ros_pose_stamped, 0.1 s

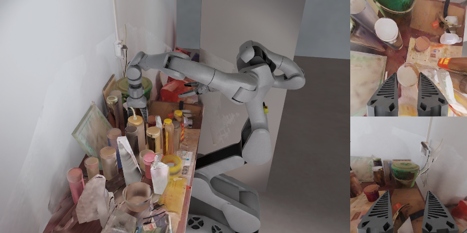R 350 -317 179, 92 -17 -36, -16 -98 7, 119. L 550 21 164, 2 -11 -99, -99 -15 0, 74. Camera 124 1501 1234, 12 -82 -56, -99 -15 0
right_pose: {position: {x: 0.3497, y: -0.3169, z: 0.1793}, orientation: {x: 0.824, y: -0.048, z: 0.559, w: 0.073}}
right_gripper: {position: 0.1187}
left_pose: {position: {x: 0.5504, y: 0.0213, z: 0.1638}, orientation: {x: 0.758, y: -0.650, z: 0.043, w: 0.034}}
left_gripper: {position: 0.0741}

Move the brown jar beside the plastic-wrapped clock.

right_pose: {position: {x: 0.3498, y: -0.3167, z: 0.1794}, orientation: {x: 0.824, y: -0.048, z: 0.559, w: 0.072}}
right_gripper: {position: 0.1186}
left_pose: {position: {x: 0.5502, y: 0.0214, z: 0.1637}, orientation: {x: 0.758, y: -0.650, z: 0.044, w: 0.034}}
left_gripper: {position: 0.0691}
